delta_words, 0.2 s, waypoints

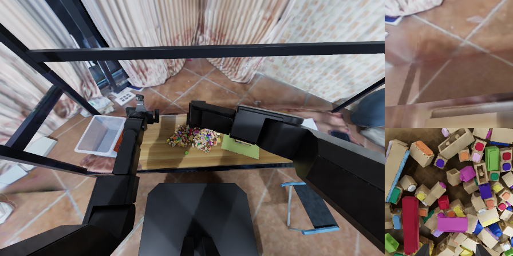R 22 563 324, 0 100 1, 100 0 -7, 30. L -241 505 396, -8 51 86, 99 14 1, 99. Base. Camera 622, 0 87 50, 100 1 0

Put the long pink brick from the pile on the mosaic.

R right 2 down 12 tipaway 0 open 1 L right 0 close 1 B500500499
